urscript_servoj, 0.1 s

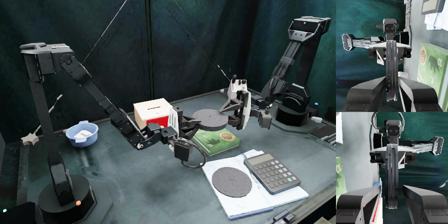R joints -5 2 64 -1 -64 -90, 14 -64 133, 3 100 -2, 0 2 100, 33. L joints 4 3 59 7 -60 87, 10 40 131, -3 -100 -2, 0 2 -100, 18. Camera -478 415 509, 77 -42 -48, -48 -88 -1
servoj([-0.0793, 0.0388, 1.1092, -0.0096, -1.1220, -1.5659]) # right
rq_move(101) # right
servoj([0.0715, 0.0558, 1.0248, 0.1148, -1.0549, 1.5193]) # left
rq_move(173) # left

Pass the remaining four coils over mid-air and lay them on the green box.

servoj([-0.0786, 0.0143, 1.1434, -0.0064, -1.1332, -1.5714]) # right
rq_move(98) # right
servoj([0.0744, 0.0538, 1.0247, 0.1182, -1.0610, 1.5174]) # left
rq_move(254) # left
